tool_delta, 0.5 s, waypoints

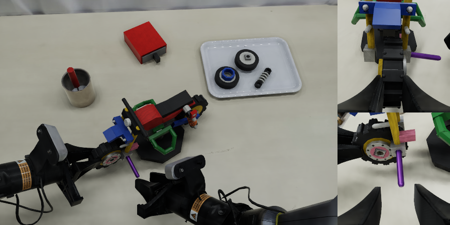R -18 647 185, -71 50 50, 70 51 49, 34. L -137 641 232, 74 52 43, 51 -1 -86, 21. Camera 737, 3 88 47, 100 -4 0

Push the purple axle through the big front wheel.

R496503499499499499499 L500494501501499500479
